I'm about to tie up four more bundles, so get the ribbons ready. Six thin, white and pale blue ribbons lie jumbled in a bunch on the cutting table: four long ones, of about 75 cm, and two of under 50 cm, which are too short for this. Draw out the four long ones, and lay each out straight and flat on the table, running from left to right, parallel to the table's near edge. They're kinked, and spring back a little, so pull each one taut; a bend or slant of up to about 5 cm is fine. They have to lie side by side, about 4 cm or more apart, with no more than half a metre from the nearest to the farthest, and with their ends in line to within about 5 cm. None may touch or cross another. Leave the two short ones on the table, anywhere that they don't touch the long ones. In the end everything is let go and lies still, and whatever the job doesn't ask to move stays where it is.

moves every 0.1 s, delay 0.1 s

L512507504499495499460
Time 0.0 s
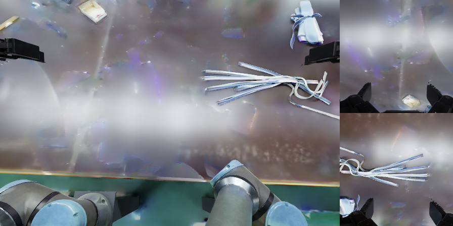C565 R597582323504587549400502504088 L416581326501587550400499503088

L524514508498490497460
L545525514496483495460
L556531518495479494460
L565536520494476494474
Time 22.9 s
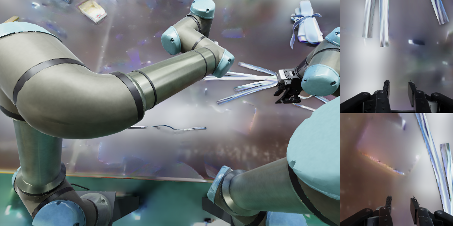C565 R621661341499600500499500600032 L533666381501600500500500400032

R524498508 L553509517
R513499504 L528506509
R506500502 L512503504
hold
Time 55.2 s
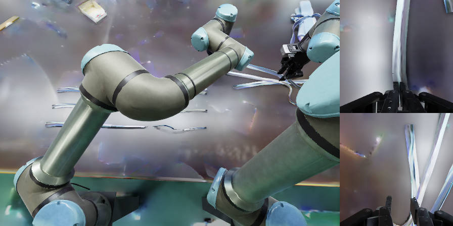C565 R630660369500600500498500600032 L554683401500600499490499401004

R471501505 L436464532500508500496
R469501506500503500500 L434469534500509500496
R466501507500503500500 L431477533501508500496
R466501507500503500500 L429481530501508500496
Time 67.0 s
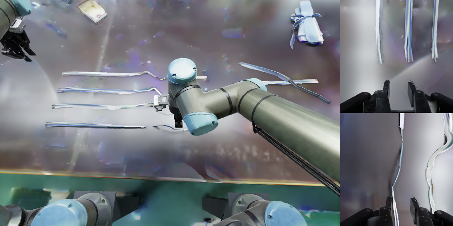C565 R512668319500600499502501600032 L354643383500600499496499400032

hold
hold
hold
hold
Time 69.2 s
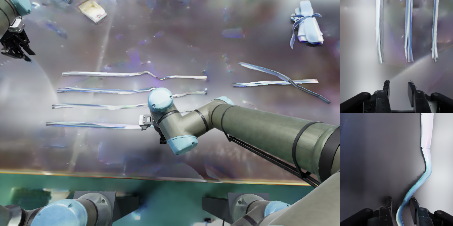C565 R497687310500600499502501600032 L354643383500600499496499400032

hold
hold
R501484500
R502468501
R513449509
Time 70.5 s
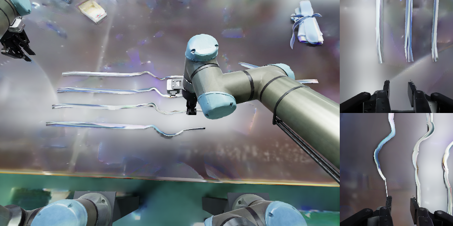C565 R525654328500600499502501600032 L354643383500600499496499400032

R533478521
R517489510
R508495505
hold
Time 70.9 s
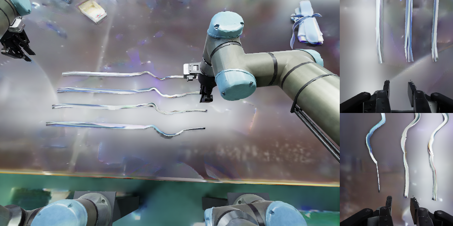C565 R536647335500600499502501600032 L354643383500600499496499400032

hold
hold
hold
hold
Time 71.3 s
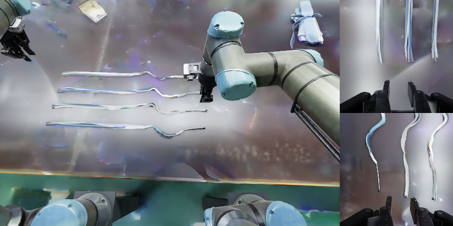C565 R536647335500600499502501600032 L354643383500600499496499400032

hold
hold
hold
hold
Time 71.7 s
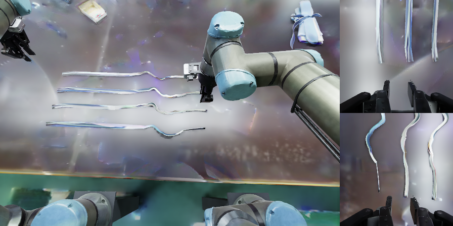C565 R536646335500600499502501600032 L354643383500600499496499400032

hold
hold
hold
hold
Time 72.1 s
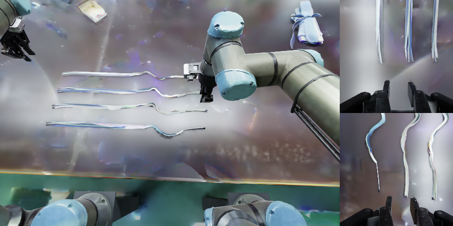C565 R536647335500600499502501600032 L354643383500600499496499400032

done
